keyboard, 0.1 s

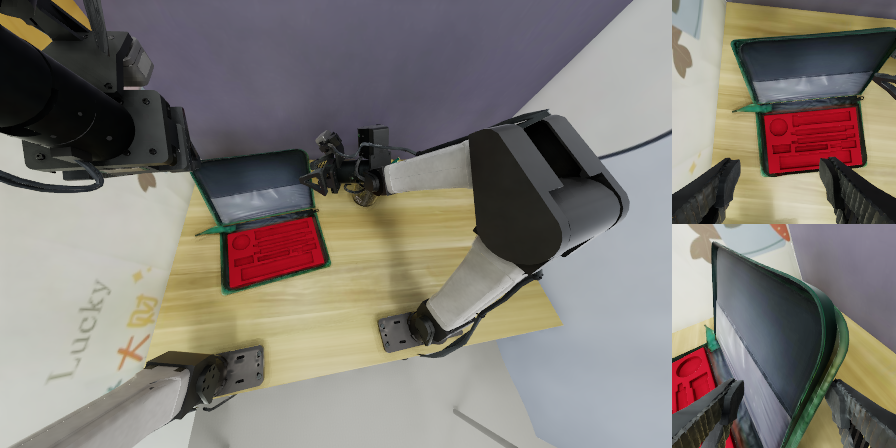R -38 391 360, -92 33 19, 27 22 94, 53. L -205 201 188, -10 89 45, 98 1 19, 50. Camera 518, 8 88 47, 100 -9 0

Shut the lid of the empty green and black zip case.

R> x1 L> x1
